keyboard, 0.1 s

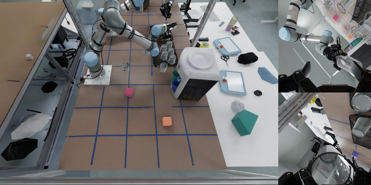R 309 725 1138, 59 34 73, -74 58 33, 73. L 258 717 1326, -34 0 -94, 65 72 -24, 87. Camera 1004, -2 88 48, 100 2 0

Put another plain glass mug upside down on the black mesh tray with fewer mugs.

R> a11 r1 w14 i1 q3 l4 x40
